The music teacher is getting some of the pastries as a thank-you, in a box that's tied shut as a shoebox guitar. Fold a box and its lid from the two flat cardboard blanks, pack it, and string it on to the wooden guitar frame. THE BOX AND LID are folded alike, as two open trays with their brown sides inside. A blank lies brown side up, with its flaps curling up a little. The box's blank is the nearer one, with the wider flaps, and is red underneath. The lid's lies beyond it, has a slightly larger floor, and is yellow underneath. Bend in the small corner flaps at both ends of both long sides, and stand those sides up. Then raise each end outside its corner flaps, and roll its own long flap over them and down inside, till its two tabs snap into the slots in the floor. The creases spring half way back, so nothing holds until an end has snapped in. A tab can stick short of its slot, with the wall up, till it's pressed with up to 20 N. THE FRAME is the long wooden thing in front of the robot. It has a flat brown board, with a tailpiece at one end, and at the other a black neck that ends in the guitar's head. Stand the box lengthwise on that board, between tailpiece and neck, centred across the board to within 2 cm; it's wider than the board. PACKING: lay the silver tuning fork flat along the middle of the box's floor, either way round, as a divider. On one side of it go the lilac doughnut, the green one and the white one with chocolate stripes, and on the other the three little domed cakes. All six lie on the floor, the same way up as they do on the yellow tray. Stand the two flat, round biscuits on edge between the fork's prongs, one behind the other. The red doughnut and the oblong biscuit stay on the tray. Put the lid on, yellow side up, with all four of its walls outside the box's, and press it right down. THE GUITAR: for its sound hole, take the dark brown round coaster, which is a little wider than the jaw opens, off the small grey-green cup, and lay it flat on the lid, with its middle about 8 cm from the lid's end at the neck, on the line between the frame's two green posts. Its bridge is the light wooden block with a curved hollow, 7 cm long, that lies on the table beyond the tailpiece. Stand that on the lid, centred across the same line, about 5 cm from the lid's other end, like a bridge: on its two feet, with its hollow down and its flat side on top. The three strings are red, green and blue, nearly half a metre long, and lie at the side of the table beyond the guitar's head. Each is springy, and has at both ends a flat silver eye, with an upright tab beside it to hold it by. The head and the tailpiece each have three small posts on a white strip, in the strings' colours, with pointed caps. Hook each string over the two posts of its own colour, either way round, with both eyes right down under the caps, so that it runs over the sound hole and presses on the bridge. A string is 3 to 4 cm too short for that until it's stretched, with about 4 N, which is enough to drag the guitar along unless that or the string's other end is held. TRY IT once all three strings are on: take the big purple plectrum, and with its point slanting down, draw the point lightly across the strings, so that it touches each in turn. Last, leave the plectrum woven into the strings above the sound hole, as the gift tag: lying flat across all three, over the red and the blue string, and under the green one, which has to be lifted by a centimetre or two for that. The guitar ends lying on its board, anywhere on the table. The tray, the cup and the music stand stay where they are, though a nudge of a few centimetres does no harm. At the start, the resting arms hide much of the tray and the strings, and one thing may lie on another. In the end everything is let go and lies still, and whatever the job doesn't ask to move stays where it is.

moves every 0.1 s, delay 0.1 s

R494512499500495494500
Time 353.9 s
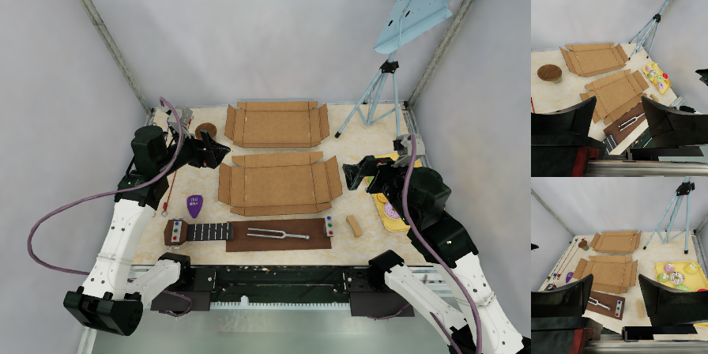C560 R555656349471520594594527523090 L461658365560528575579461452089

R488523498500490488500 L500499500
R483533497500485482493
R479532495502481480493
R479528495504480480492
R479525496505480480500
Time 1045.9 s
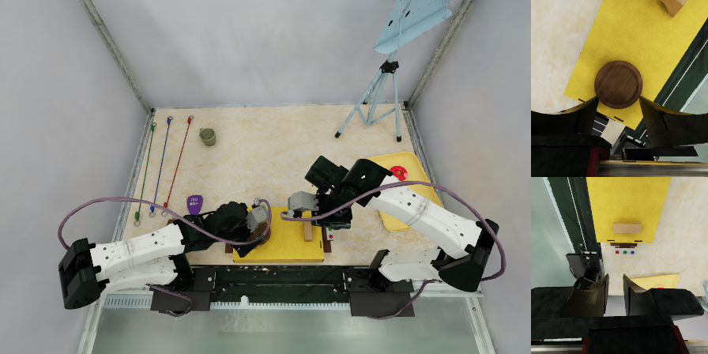C560 R539692320479598499500501600027 L480721321557576530549498413080

R500498500 L504500508503496498500
L503498508503496498500
L502498507502496499500
L502498506502496499500
L502498506502496499500
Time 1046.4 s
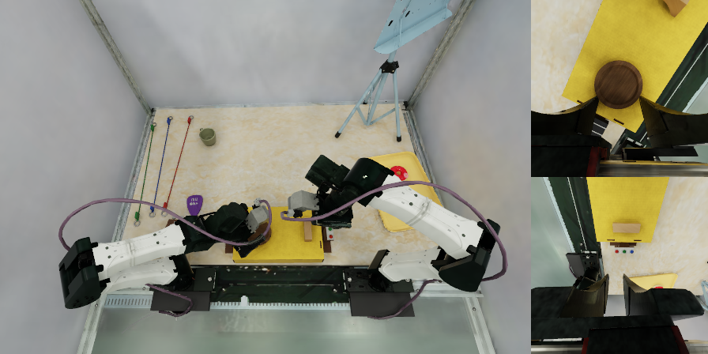C560 R539691320479598500500500600027 L481722322558576531549498413080

L502498506502496499500
L502498506502496499500
L502498506502496499500
L502498506502496499500
L502498506502496499500
L502498506502496499500
L502498505501497499500
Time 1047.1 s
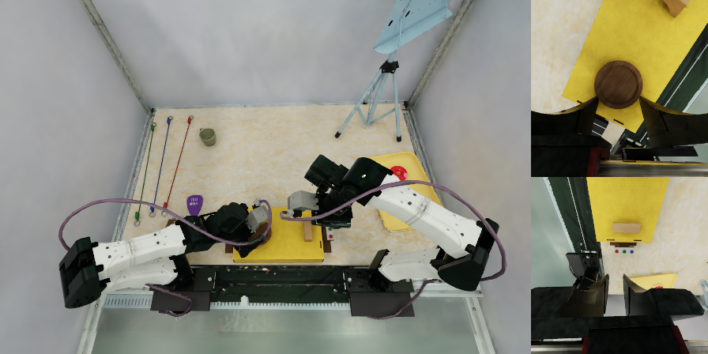C560 R539691320480598499500501600027 L481722322558575532550498413080

L501498504
L501499503
L500499502
L501499502
L500498501
L500499501
L500499502
L500499502
L500499502
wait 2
L500499501501500500514
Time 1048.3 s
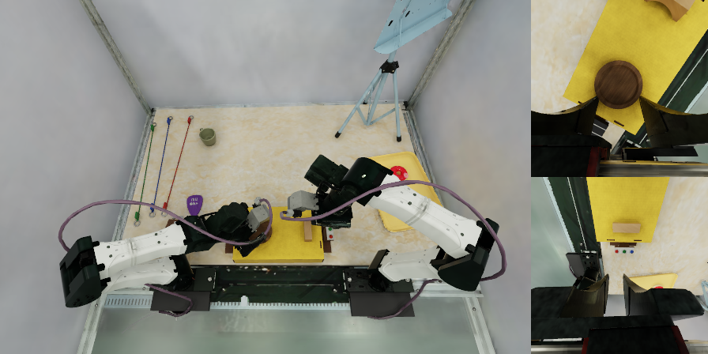C560 R539691320480598499499501600027 L481722323558575533551499414080

hold
hold
L500499500500500500493
L499499500500500500493
L499499500500500500494
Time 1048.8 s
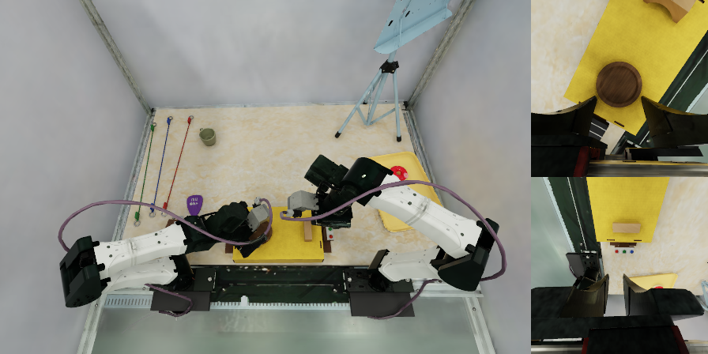C560 R539691320480598499499501600027 L482722323558575533551499414085

hold
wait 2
L500499499500500500508
L500500500500500500508
L500499500500500500506
hold
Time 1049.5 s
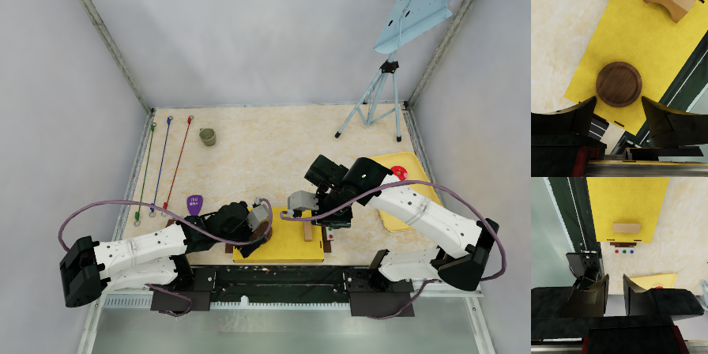C560 R539691320480598499499501600027 L482722323558575533551499414089

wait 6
L494496497
L489493493
L485475491
L484460490
L473455498497496503500
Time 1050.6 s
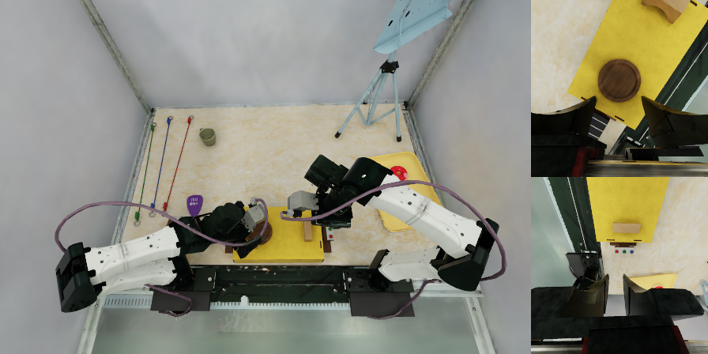C560 R539691320480598499499501600027 L479718322559573534551499414089

L464456506495492504500
L452479511492488507500
L447499512490488510500
L459510504490494509500
L463510503490496507500
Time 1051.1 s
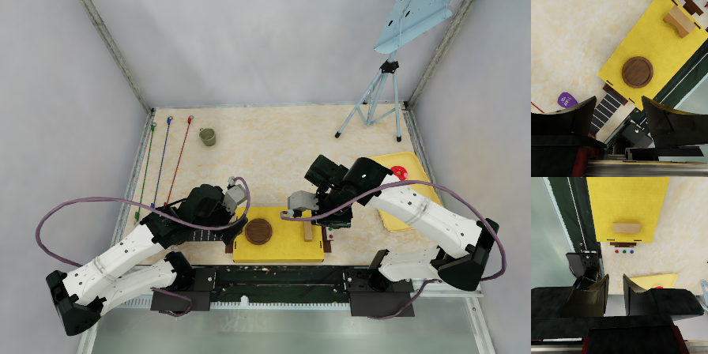C560 R539691320480598499499501600027 L466704328551575542566498425089

L466505506492496505500
L471501508493496503500
L471500509494496503500
L471501510493497503500
L473502510493497502500
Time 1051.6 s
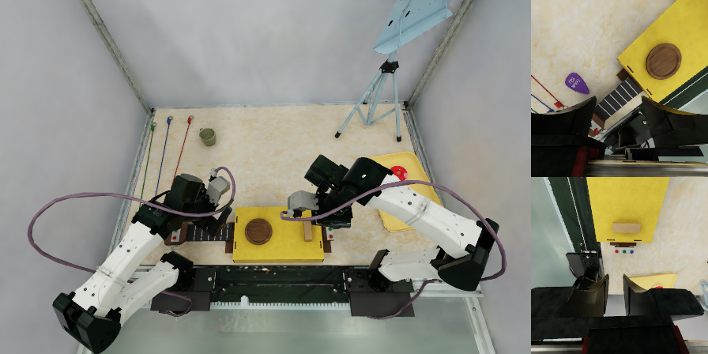C560 R539691320480598499499501600027 L451707333540581542576496436089

L471501511493496502500
L470501512494496502500
L469500513494495502500
L467500515494494502500
L467500516494494501500
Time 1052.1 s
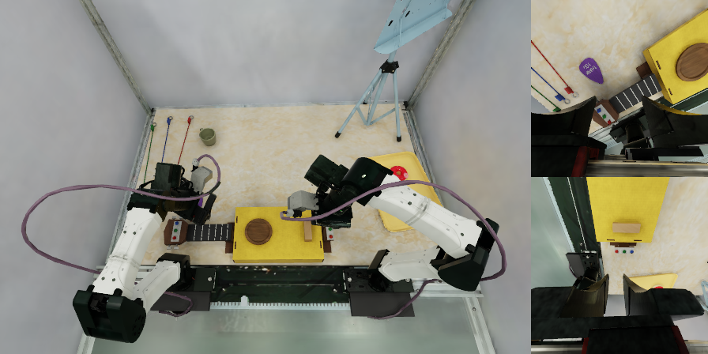C560 R539691320480598499499501600027 L437709339529587540586496449089

L464501517494493501500
L473500513495495500500
L473500513495495501500
L472500515495494501500
L465501518494491501500
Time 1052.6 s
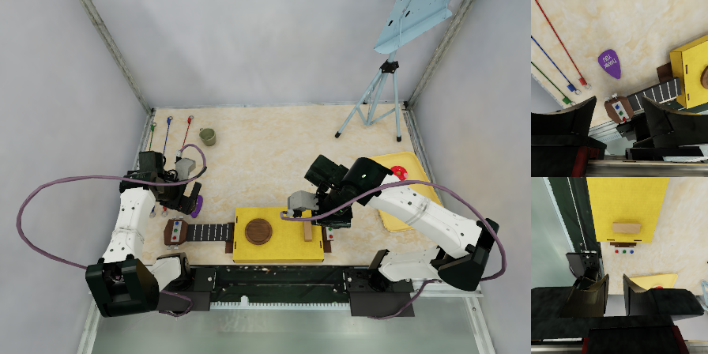C560 R539691320480598499499501600027 L424710346520591537592495461089

L470502514495493501500
L469507513495492502491
L468511513495491504491
L473509512496492503493
L476513511497492503481
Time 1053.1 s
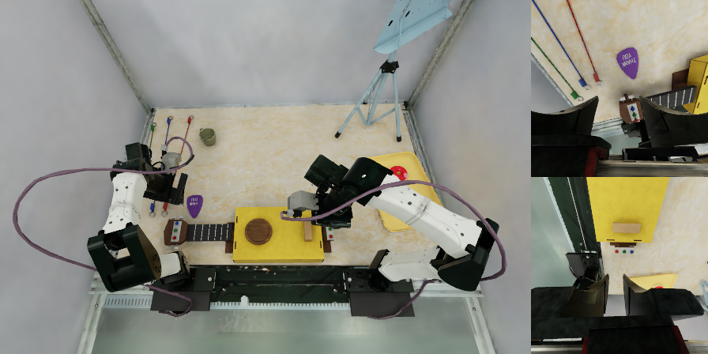C560 R539691320480598499499501600027 L412713351514594532597494474081

L479514509498492503481
L479517509498491503469
L480520507497491502481
L484520504497491502487
L489515501497494501500
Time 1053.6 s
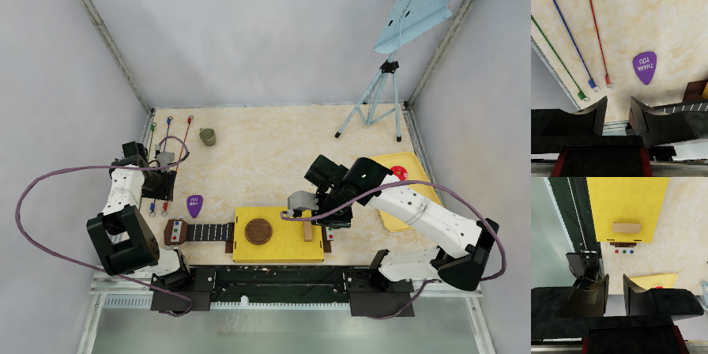C560 R539691320480598499499501600027 L404719354507595530599498483045

L492514498497494500482
L493514496496495500482
L493515495496494499487
L494516495496495499500
L495516494496495499500
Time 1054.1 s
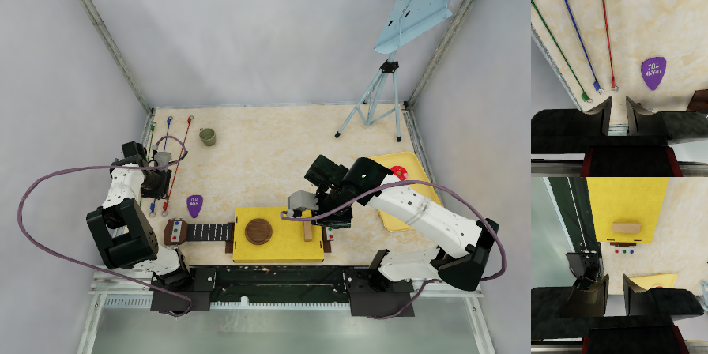C560 R539691320480598499499501600027 L401722356503595530599500488027

L495516494495495499500
L496515494495495499500
L497513494496496499500
L498509494497497499500
L499508493497498499500
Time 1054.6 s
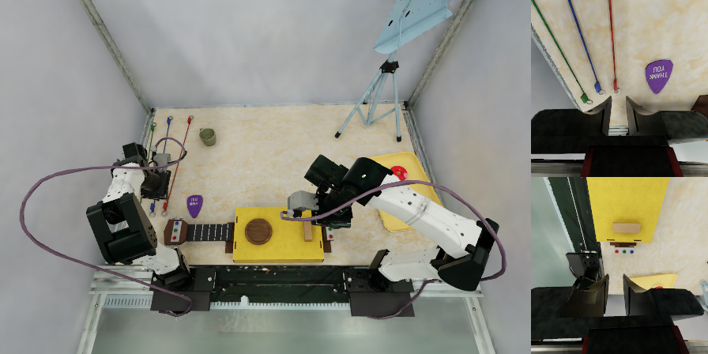C560 R539691320480598499499501600027 L400725357502596528600501491027

L499507492497498498500
L500507492497498498500
L500507492497498498500
L501507492497498498500
L501507492497498498500
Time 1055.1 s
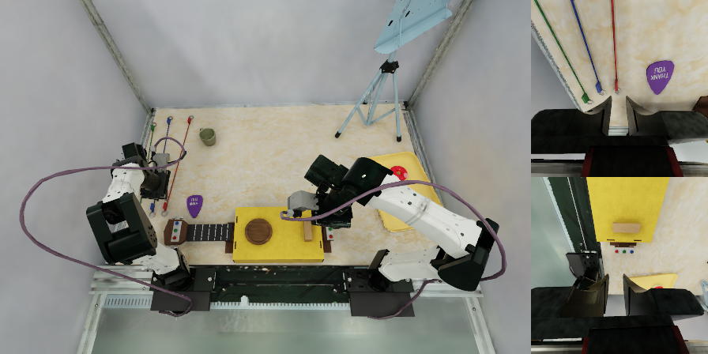C560 R539691320480598499499501600027 L399725357501596528600501492027

L501508492497499498500
L501507492497499498500
L501507492497499498500
L501507492497499498500
L501507492497499498500
L501507492497499498500
L501506493497499498500
L501504496498499498500
L502503497
L502502498
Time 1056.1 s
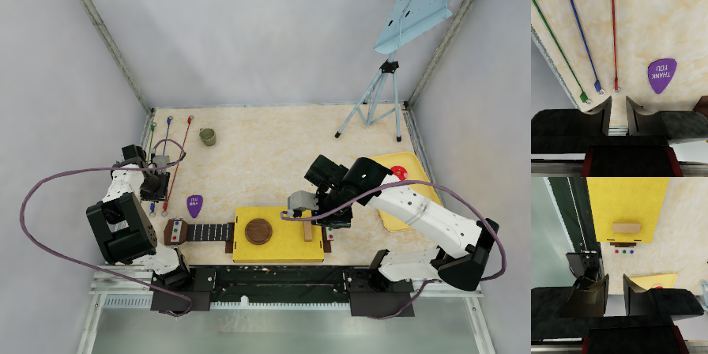C560 R539691320480598499499501600027 L399726355501596527600501493027

L502502498
L502502498
L502502498
L502502498
L502502498
L503502498
L503501498
L503501499
L502500499
L502500499
L502500499
L499507502
L496514504
L496514504
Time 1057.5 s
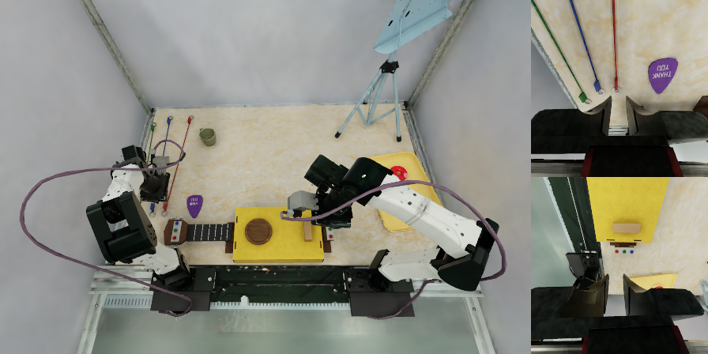C560 R539691320480598499499501600027 L399727355502596526600500493027

L495515506
L495511508
L496508509503502501500
L497509507502502501500
L498508506502503501500
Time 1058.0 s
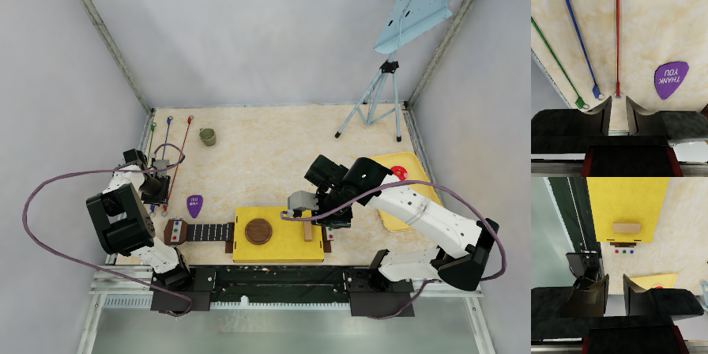C560 R539691320480598499499501600027 L397733355503597524600498495027

L499508505502502501500
L499508505502502501500
L499508505502502501500
L498509505502502501500
L499506505502502501500
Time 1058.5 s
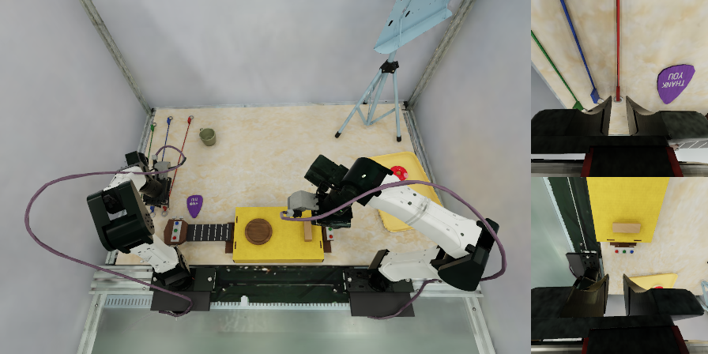C560 R539691320480598499499501600027 L397736355503597524600498495027

L499503505502502501500
L498500505503502501500
L499499505502502501500
L499499504502502501500
L499499504502502501500
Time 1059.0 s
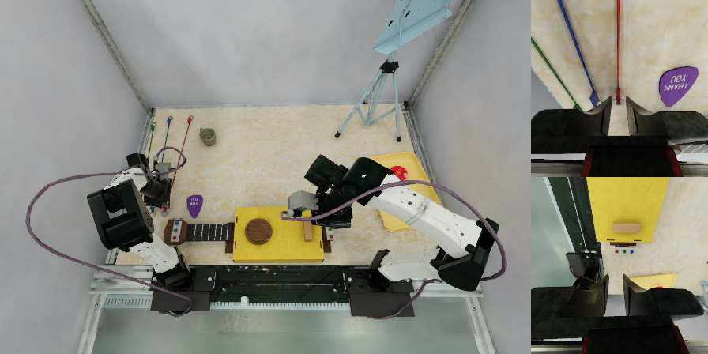C560 R539691320480598499499501600027 L397738355503597524600498495027

L499499504502502501500
L499499503502502501500
L500499503
L500499503
L499498504
